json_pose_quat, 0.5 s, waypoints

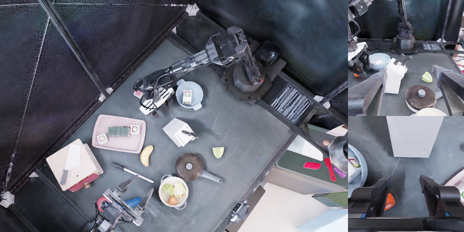R 169 -98 70, -25 0 -97, 9 100 -2, 45. L 7 173 281, 2 -100 -1, -100 -2 9, 59. Camera -121 151 1301, 19 -21 -96, -75 -66 -1
{"right": {"position": [0.169, -0.098, 0.070], "rotation": [0.127, -0.048, -0.991, 0.005], "gripper": 0.045}, "left": {"position": [0.007, 0.173, 0.281], "rotation": [0.515, 0.528, -0.473, 0.482], "gripper": 0.059}}

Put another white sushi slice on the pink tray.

{"right": {"position": [0.144, -0.187, 0.084], "rotation": [0.185, -0.336, -0.922, -0.062], "gripper": 0.046}, "left": {"rotation": [0.515, 0.528, -0.472, 0.482]}}
